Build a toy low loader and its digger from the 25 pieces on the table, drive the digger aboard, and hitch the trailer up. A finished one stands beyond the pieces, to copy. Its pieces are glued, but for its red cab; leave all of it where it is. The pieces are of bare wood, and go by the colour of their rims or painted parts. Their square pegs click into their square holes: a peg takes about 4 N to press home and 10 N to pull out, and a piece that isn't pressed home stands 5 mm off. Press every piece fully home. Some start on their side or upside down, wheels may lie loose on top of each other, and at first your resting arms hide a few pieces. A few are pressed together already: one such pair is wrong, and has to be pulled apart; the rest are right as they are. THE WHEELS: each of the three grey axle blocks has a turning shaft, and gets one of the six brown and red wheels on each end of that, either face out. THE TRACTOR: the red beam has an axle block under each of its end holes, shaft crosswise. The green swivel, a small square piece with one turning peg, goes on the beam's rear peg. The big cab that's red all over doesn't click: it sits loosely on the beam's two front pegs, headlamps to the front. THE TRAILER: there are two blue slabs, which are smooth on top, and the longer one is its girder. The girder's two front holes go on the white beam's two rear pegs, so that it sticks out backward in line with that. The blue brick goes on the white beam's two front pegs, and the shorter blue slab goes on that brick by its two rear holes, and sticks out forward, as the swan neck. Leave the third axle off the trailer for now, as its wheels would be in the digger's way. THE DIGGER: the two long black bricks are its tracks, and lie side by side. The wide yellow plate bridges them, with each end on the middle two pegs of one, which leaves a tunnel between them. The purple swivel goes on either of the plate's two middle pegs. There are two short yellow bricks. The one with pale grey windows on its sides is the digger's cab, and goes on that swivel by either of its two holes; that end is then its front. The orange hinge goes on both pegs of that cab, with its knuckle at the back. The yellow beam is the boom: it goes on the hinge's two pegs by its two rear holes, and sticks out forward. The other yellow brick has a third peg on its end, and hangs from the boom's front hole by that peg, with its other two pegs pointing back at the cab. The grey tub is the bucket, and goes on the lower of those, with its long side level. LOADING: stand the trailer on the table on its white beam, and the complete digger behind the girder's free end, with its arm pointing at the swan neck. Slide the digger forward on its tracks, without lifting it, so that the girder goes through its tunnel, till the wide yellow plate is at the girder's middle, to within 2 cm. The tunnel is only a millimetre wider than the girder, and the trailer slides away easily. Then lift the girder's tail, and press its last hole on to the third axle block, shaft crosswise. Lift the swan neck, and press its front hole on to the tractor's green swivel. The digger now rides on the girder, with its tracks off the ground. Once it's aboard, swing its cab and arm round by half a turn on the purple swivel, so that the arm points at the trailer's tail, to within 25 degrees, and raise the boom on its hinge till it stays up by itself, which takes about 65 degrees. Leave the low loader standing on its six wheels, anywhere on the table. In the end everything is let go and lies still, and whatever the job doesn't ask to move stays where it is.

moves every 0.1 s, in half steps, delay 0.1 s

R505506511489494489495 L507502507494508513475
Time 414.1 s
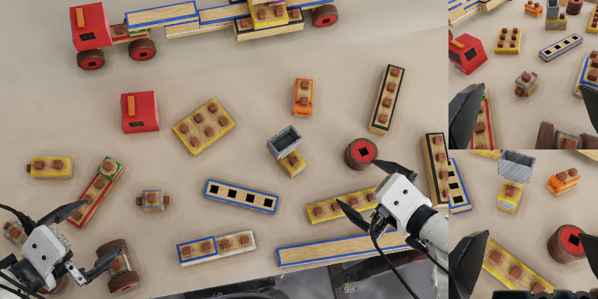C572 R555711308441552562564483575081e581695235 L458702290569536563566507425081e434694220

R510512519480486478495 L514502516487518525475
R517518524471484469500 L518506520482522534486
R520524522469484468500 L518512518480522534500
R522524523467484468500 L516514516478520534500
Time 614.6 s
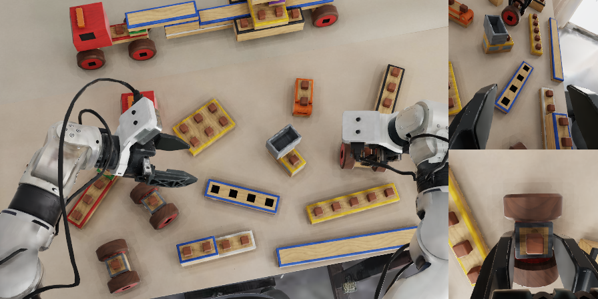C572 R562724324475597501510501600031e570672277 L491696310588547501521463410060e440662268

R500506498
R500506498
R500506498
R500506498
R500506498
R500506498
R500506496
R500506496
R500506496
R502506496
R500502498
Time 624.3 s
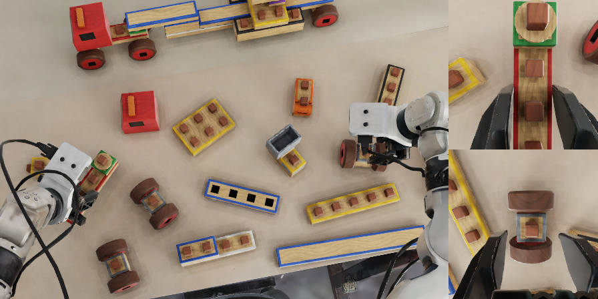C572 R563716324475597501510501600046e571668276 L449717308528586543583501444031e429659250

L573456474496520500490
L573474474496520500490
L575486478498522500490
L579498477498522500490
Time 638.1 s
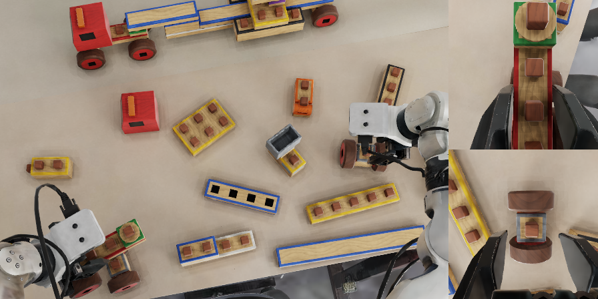C572 R563716324475597501510501600046e571668276 L455706277547585523545499411031e429654225

L489528477498508500490
L490532479
L490534479498502498490
L492530483
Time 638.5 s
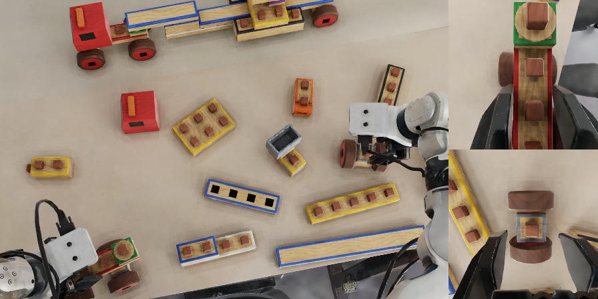C572 R563716324475597501510501600046e571668276 L453710274548585521542498409031e430655221

L493526487498502498490
L495522487
L495520487
L497518488496502500490
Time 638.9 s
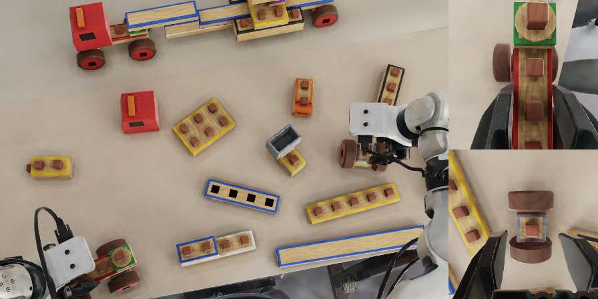C572 R563716324475597501510501600046e571668276 L452714272549585520540499408031e430655221

L495520487
L495516489
L499512492
L501508494
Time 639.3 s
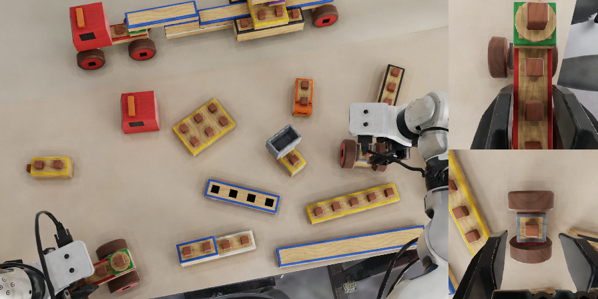C572 R563716324475597501510501600046e571668276 L451716271549585520539499408031e430655221

L503506492
L501504492
L503504492
L503504492
L503504494
L503504494
L503504492
L503504492
L503504494
L503504494
L503504494
L494508495
L489510495
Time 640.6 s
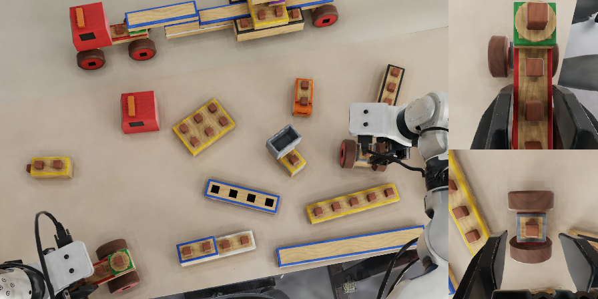C572 R563716324475597501510501600046e571668276 L451716271549585519539498408031e430655221

L486510498498500498490
L486510498
L486510498498502498490
L490506497
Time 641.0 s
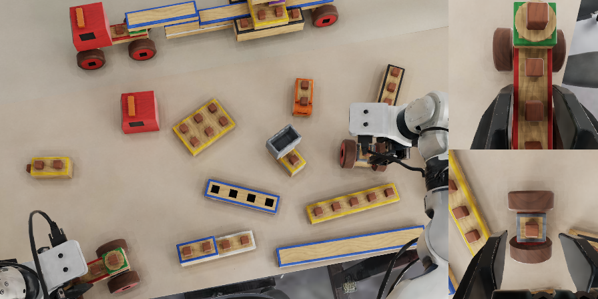C572 R563716324475597501510501600046e571668276 L448717272549585520539499408031e430655222

L494506495
L498508496
L501508494
L501506494
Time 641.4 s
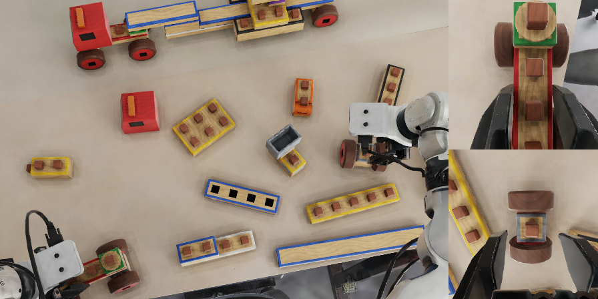C572 R563716324475597501510501600046e571668276 L448718272549585519538498408031e429655223

L500504496
L500504496
L500504496
L500502496
L500502496
L500502496
L500502496
L500502496
hold
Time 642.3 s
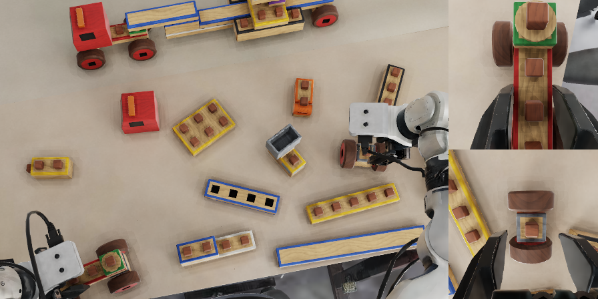C572 R563716324475597501510501600046e571668276 L447718272549585518538498408031e429655223

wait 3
L502500502
L502500504
hold
hold
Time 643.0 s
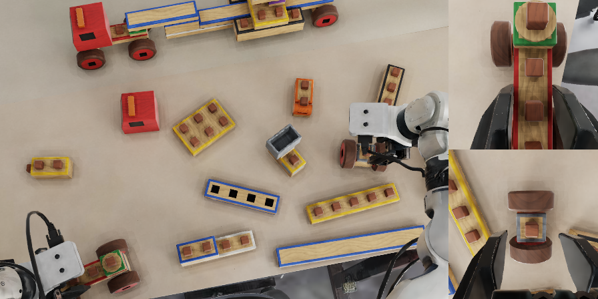C572 R563716324475597501510501600046e571668276 L448719272550585518538497408031e429655223

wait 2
L500502502
L500504502
L500506500
L500506500
L500506500
